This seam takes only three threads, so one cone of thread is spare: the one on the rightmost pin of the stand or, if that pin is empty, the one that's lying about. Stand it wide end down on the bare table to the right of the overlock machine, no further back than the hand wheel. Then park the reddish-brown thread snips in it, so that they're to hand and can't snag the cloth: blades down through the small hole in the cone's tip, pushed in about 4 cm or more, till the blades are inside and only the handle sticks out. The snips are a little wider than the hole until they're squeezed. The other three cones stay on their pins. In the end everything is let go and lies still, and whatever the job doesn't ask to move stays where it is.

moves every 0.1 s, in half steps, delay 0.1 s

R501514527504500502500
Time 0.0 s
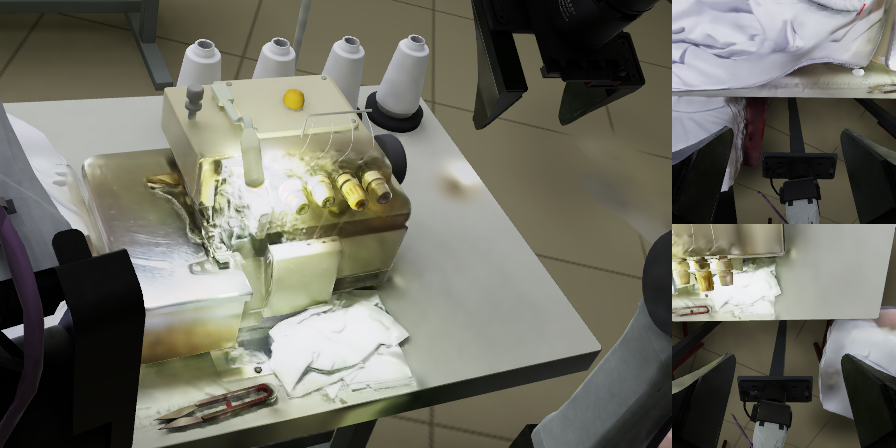C541 R561601411479588543593504537087 L443600363484588544592498539087

R502528554509500504500
R504540579513500506500
R500530572513498506500
R495526579516496508500
R493526583520494509500
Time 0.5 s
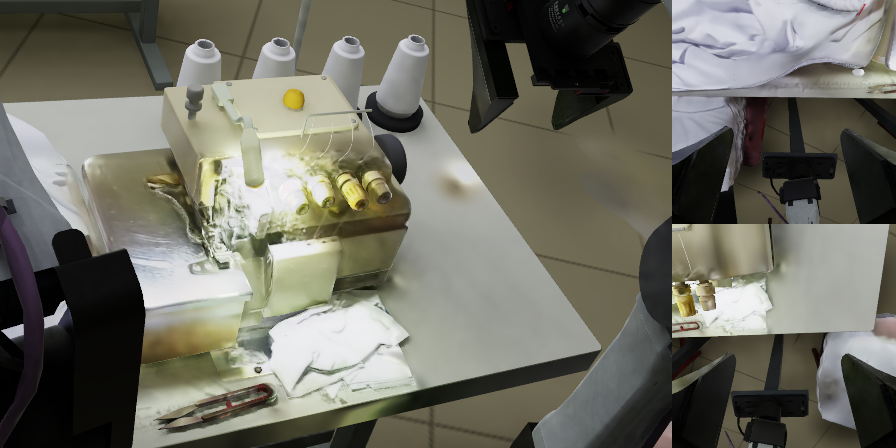C541 R563608421480586546594504535087 L443600363484588544592498539087

R494534590522494510500
R493528578517494510500
R493526583519494511500
R493526587522494510500
R495532592524494511500
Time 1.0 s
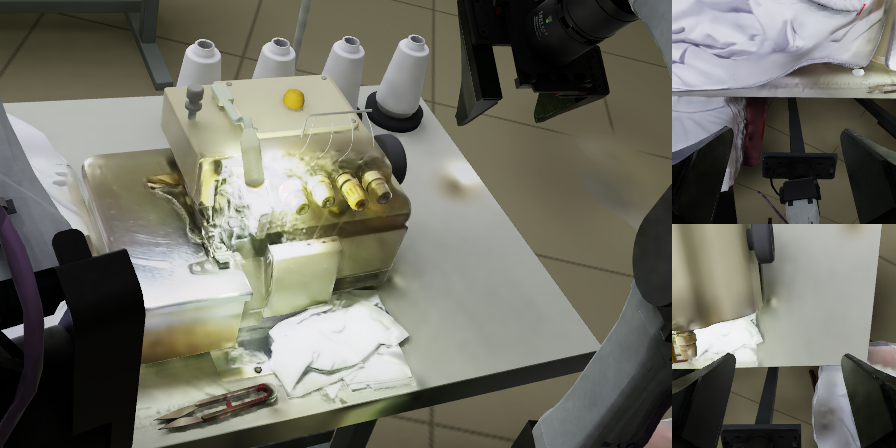C541 R564616434477582553594504535087 L443600363484588544592498539087

R493526578520494509500
R494526581522494510500
R494524585524494511500
R496532595525494512500
R495526579522494510500
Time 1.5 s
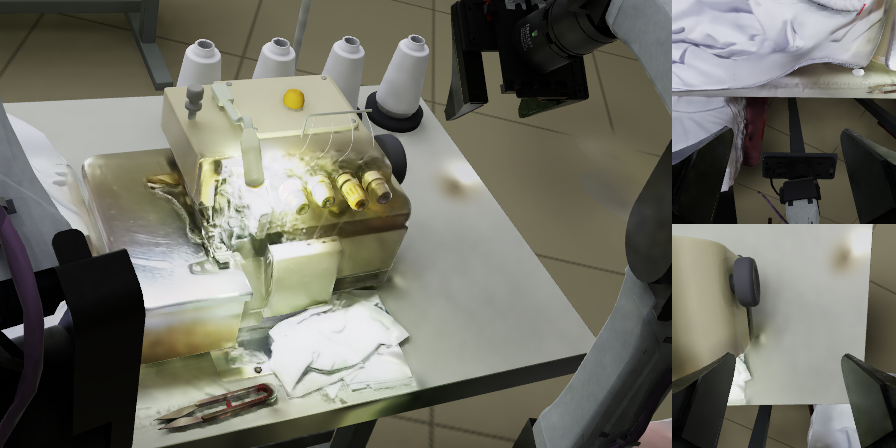C541 R565624447474576559593504536087 L443600363484588544592498539087

R494526581522494510500
R494522585524492509500
R496528595526494510500
R495528577522494510500
R495528577522494510500
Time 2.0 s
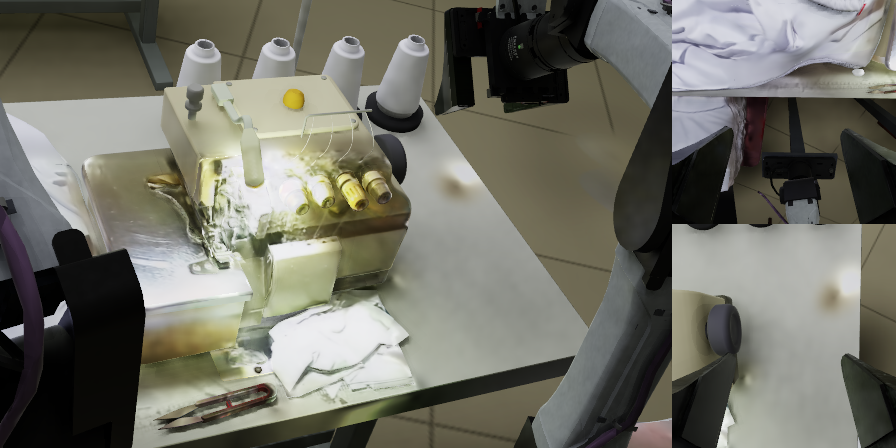C541 R565632460471570565593504536087 L443600363484588544592498539087

R495524583526494510500
R495528592528494511500
R495526577524494511500
R495526577524494511500
R494522581526494510500
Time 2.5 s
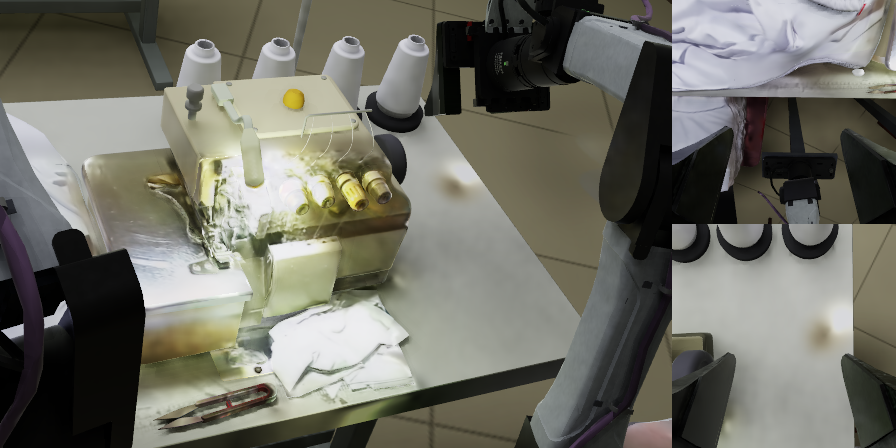C541 R566640473469563571593504538087 L443600363484588544592498539087

R493526592528494511500
R494522576524494511500
R492516580524496511500
R490502588528496511500
R488500598532496512500
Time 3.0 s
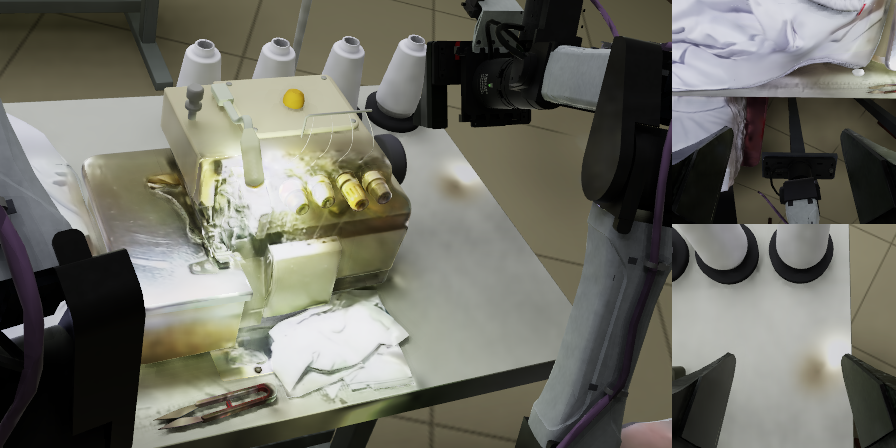C541 R566652484466557575592504539087 L443600363484588544592498539087

R489494587528496511500
R485490577524496509500
R483480571521496507500
R480474568521496507500
R480480559516496508500
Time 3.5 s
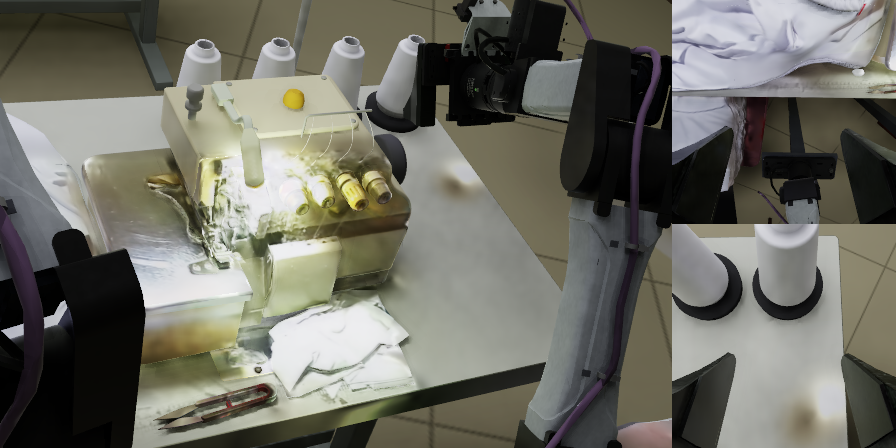C541 R565657496465549580592502539087 L443600363484588544592498539087

R481486546512496508500
R482488540510496507500
R479488537511496505500
R478488534511496505500
R476488533511496505500
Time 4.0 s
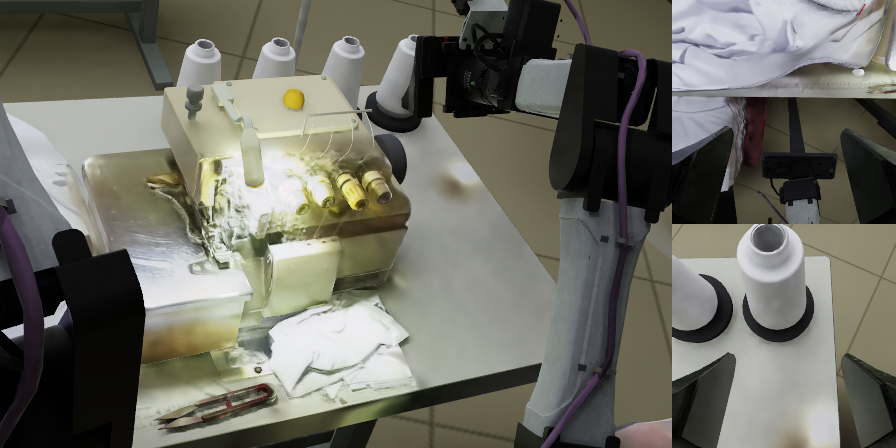C541 R565658503465547581592502539087 L443600363484588544592498539087

R476488533511496505500
R477486531511496505500
R481484527511496505500
R484482521509496504500
R483480518509496504500
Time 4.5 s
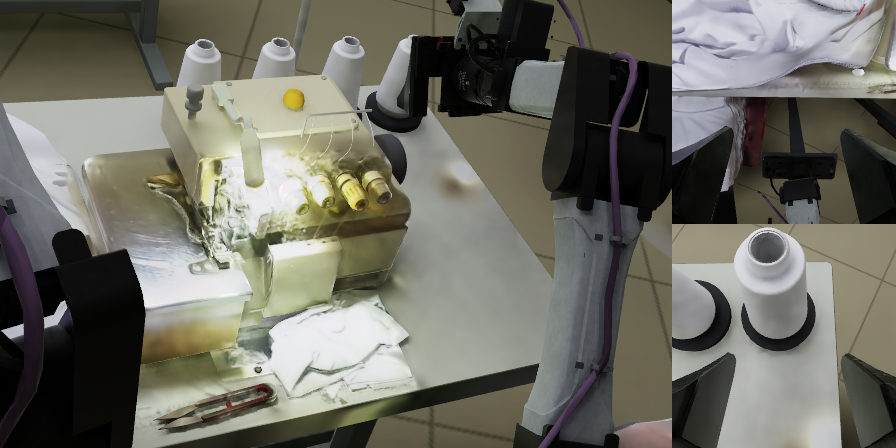C541 R564659505464546581592502539087 L443600363484588544592498539087

R483480518509496504500
R483482518509496504500
R484486515507496503500
R487490509505496504500
R491494505
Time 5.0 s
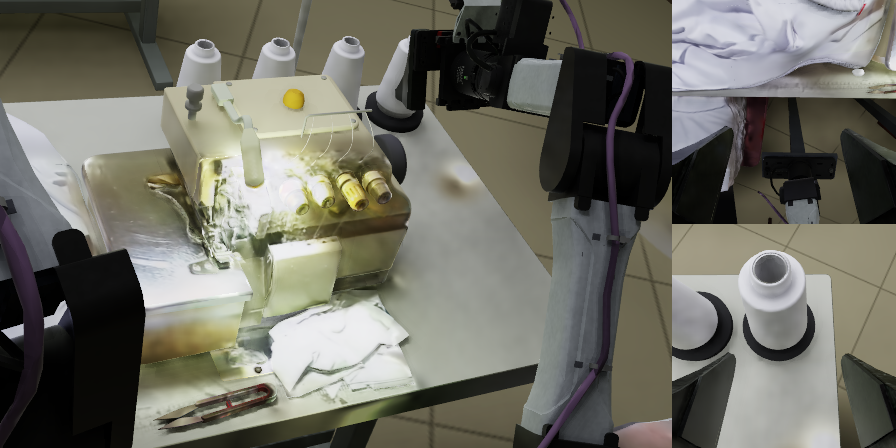C541 R563657507463543582592502540087 L443600363484588544592498539087

R497498501
hold
hold
hold
hold
